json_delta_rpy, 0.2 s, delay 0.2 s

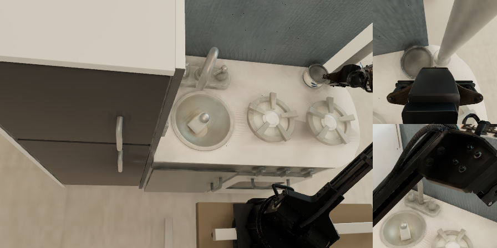R 376 -275 49, 44 -12 -89, -21 -98 2, 0. Camera -18 270 701, 35 -19 -92, -2 -98 19

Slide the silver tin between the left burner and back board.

{"arm": {"position": {"x": -0.5, "y": 0.4, "z": 0.0}}}
